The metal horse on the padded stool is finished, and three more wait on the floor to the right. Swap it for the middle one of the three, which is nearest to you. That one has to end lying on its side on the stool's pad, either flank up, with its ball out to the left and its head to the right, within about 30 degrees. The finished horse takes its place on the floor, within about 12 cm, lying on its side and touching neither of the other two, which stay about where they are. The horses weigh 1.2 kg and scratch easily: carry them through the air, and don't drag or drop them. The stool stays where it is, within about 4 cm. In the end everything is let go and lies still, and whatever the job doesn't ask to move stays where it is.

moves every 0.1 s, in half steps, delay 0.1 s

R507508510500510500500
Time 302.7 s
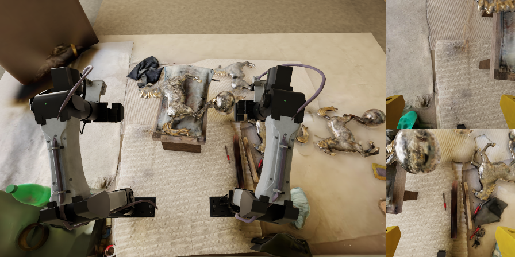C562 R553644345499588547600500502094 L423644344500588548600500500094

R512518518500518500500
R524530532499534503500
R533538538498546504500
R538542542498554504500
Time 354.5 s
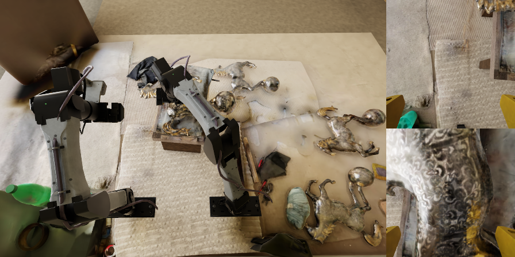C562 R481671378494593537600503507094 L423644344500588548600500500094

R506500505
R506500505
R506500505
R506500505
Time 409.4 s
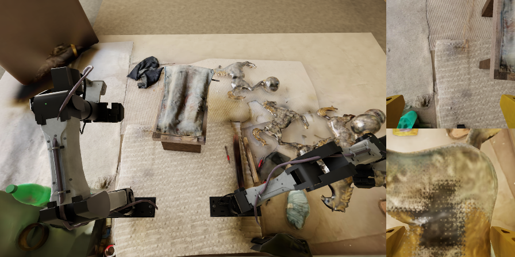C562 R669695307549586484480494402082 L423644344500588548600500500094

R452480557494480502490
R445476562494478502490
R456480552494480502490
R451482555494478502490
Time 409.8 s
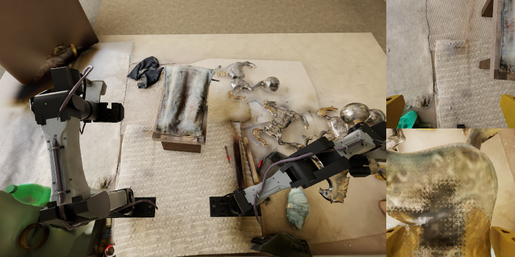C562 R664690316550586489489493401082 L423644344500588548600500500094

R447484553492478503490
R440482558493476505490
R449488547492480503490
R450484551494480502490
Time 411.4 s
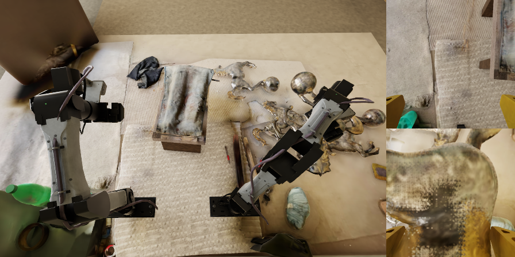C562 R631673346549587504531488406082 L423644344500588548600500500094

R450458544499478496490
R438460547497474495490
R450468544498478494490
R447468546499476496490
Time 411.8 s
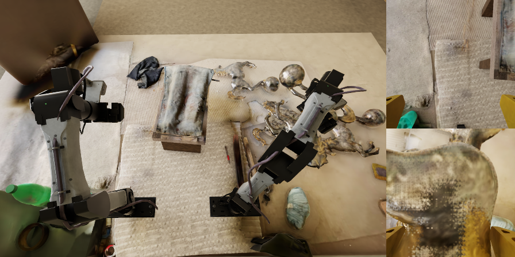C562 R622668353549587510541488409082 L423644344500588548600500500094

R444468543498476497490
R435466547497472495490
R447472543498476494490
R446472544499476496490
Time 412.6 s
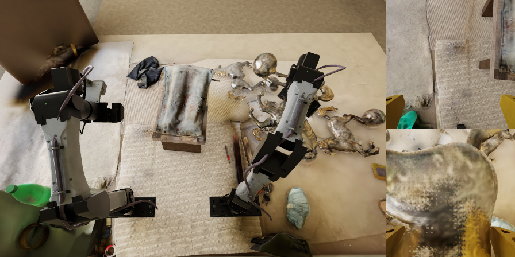C562 R603658365546586521561487422082 L423644344500588548600500500094

R442496547495474496490
R431494552493470497490
R444500546493476497490
R443508551493474497490
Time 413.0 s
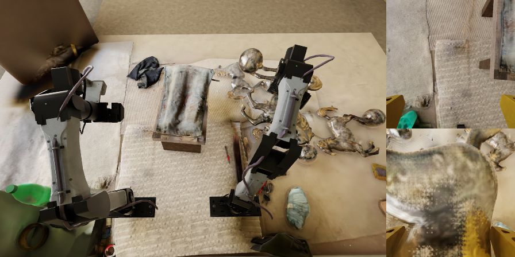C562 R593653370544585528570486430082 L423644344500588548600500500094

R440520553489474498490
R429524558486470497490
R442530557486476497490
R441540559486476497490
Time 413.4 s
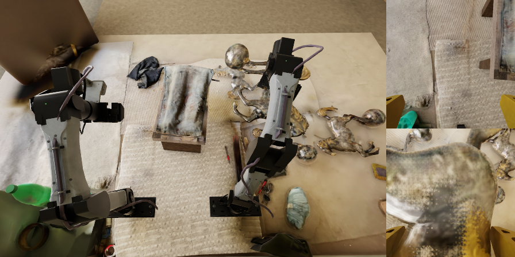C562 R583648375542584535579486440082 L423644344500588548600500500094

R440548558486476497490
R429548563485472496490
R441546555488476496490
R436544556489476495490
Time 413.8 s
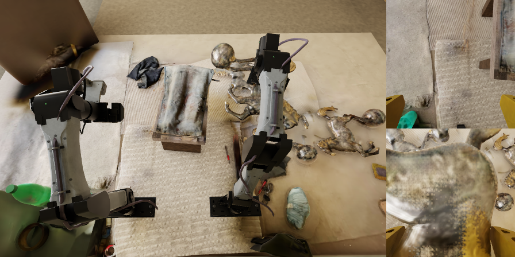C562 R572648381538584540585485450082 L423644344500588548600500500094

R433544555489474495490
R422544563491472494490
R435544557492476496490
R431546552494476495490
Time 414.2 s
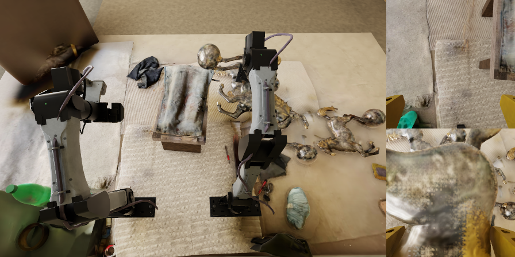C562 R562648386534583545591484461082 L423644344500588548600500500094

R427544550494476495490
R416546550493474493490
R427550542491478494490
R426550544491476494490
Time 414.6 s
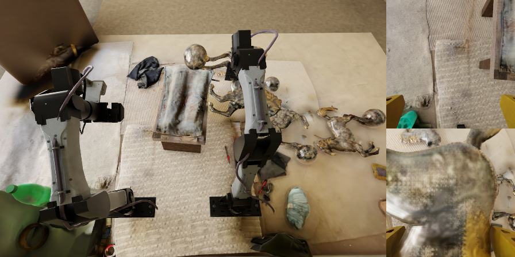C562 R551648390529581551595484471082 L423644344500588548600500500094

R423546543493476493490
R411546544494474492490
R423546540495478493490
R418544536494478495490
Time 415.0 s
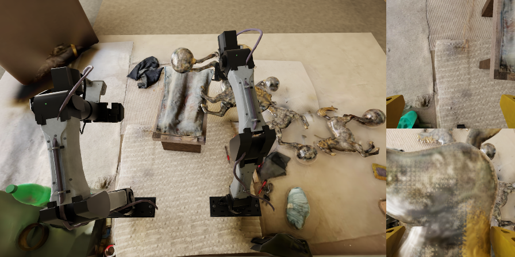C562 R540649394524580555597483483082 L423644344500588548600500500094

R418544532493478493490
R409546533493476493490
R421546530493480493490
R419548526493478493490
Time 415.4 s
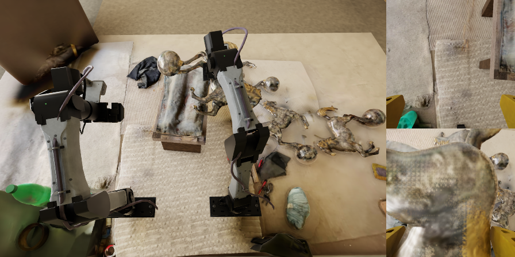C562 R528649395519579558598482493082 L423644344500588548600500500094

R415550524493478493490
R403552525493476493490
R418550525493480493490
R420564521493480493490
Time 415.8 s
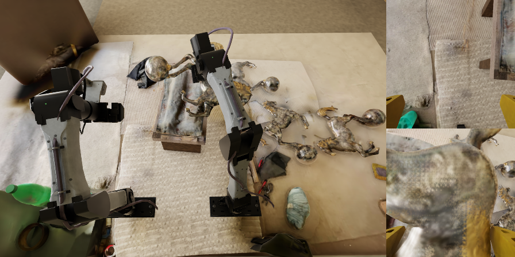C562 R516650396513579560598481504082 L423644344500588548600500500094

R428572518490482492490
R431580516487484492490
R435594508483484490490
R445594508483488490490
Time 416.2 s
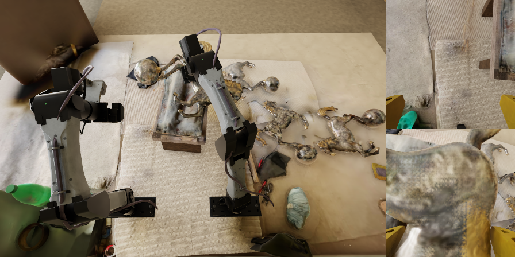C562 R507650396508578562597481511082 L423644344500588548600500500094

R455592509480490489490
R462594509478492489490
R465594509478492489490
R464582510482492491490
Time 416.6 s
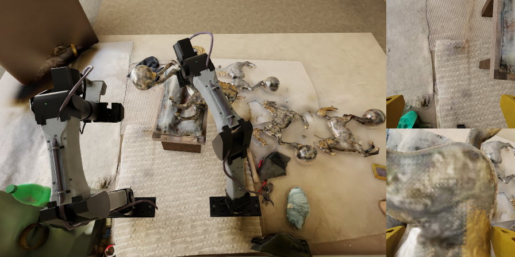C562 R503656396508580559596479516082 L423644344500588548600500500094

R462564509488492493490
R463554506489492495490
R463554506488492493490
R467556508488492493490
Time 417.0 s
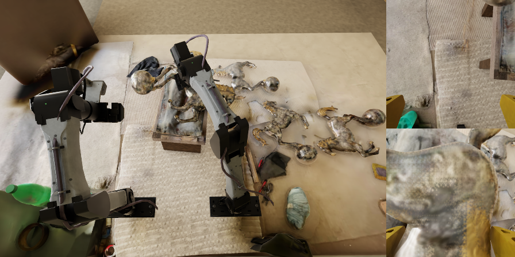C562 R501660396508582556596478518082 L423644344500588548600500500094

R471556510489494495490
R475554510489494495490
R477552509489494495490
R475550510489494495490
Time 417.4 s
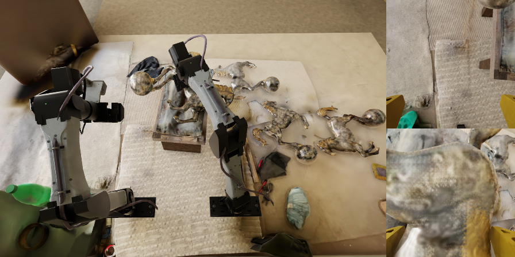C562 R500660396508583556596478519082 L423644344500588548600500500094

R475550510489494495490
R475550510489494495490
R477552509489494495490
R477552509489494495490
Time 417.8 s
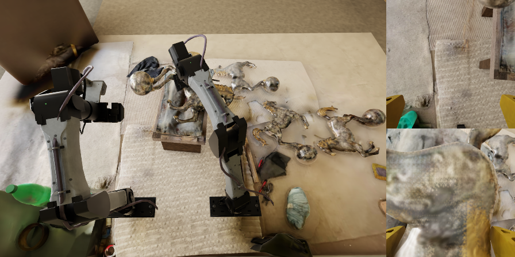C562 R500660396508583556596478519082 L423644344500588548600500500094

R477552509489494495490
R477558509489494495490
R474564508489494495490
R474566508488494493490
R475576505486494493490
R477584501484494491490
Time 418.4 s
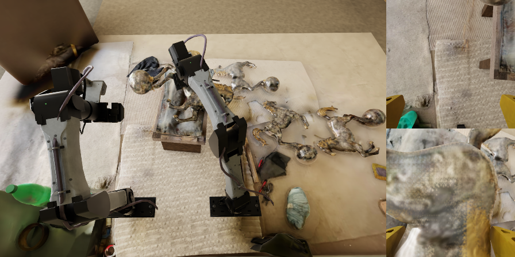C562 R499660397508582557596478519082 L423644344500588548600500500094

R477586501484494491490
R477590499482494491490
R479586497482494491490
R477584499484494491490
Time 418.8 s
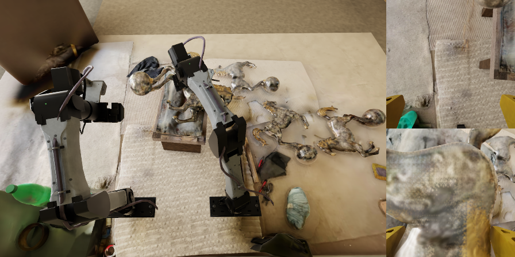C562 R499662397508582556596478519082 L423644344500588548600500500094

R477590499482492491490
R478590496480492489490
R478586496482492491490
R478592496482494491490
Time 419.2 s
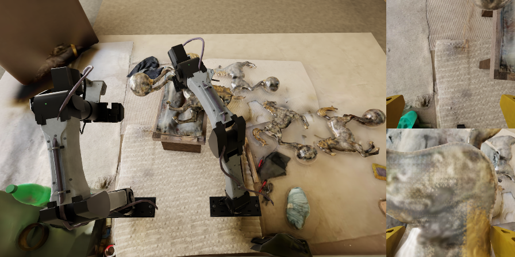C562 R498664397508582556596478520082 L423644344500588548600500500094

R478596496480494489490
R478594496480494489490
R479592497482492491490
R479596497482494491490
